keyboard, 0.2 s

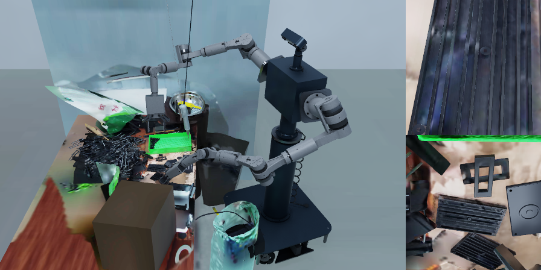R -251 1131 1693, 1 97 -26, 100 1 8, 78. L -211 1259 1455, -63 71 32, 45 -1 90, 79. Camera 1274, 0 56 83, 100 0 0

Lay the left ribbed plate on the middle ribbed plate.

R> z2 L> f1 s2
